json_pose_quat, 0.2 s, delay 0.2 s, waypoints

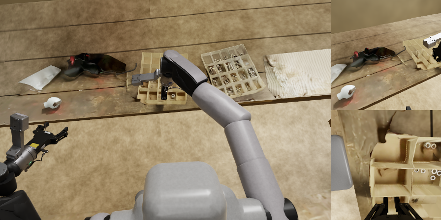R 551 23 15, 1 11 -99, 99 -13 0, 12. L 364 427 205, 76 -31 -57, -38 -93 1, 70. Camera 2 44 1101, 40 -2 -92, -9 -100 -2
{"right": {"position": [0.551, 0.023, 0.015], "rotation": [0.035, -0.750, -0.659, -0.040], "gripper": 0.012}, "left": {"position": [0.364, 0.427, 0.205], "rotation": [0.093, 0.869, -0.167, 0.457], "gripper": 0.070}}

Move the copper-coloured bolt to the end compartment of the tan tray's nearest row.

{"right": {"position": [0.549, 0.019, 0.014], "rotation": [0.036, -0.750, -0.659, -0.036], "gripper": 0.011}}
